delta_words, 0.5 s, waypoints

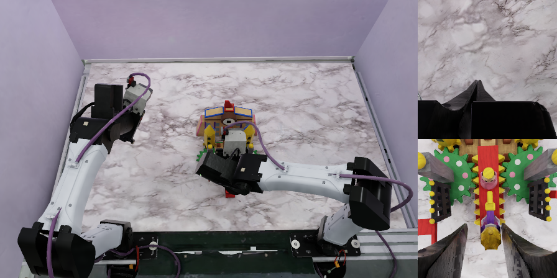R 65 834 371, -2 71 71, 100 1 2, 40. L -225 743 460, 13 75 64, 89 20 -41, 0. Camera 944, 0 87 50, 100 0 0

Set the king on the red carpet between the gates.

R up 46 near 6 tipaway 0 open 1 L right 0
